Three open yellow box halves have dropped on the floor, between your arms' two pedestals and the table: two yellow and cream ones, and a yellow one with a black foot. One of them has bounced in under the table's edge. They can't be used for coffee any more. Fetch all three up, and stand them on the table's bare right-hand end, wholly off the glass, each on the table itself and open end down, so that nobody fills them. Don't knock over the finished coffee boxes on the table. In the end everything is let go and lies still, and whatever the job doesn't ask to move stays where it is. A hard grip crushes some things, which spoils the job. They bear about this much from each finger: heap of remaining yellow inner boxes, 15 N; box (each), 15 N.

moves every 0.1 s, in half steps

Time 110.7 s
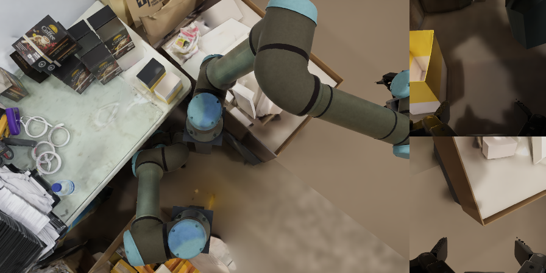C580 R660745335492593536459464584087 L407951265452573451429500570084

hold
hold
hold
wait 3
L515504485502484498500
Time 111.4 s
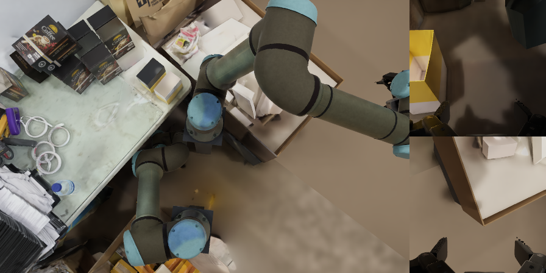C580 R660745335492593536459464584087 L408951265453573451428500569084

L533508469504470497500
L546512452504460497500
L549512446504462497500
L546512442502462498500
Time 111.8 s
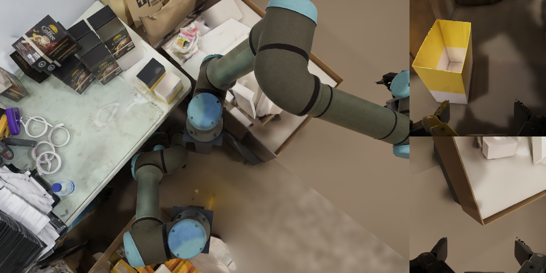C580 R660745335492593536459464584087 L415953257467575444414500551084

L546510442500464500500
L533508451498474500500
L523506453496484501500
L507506460496496501500
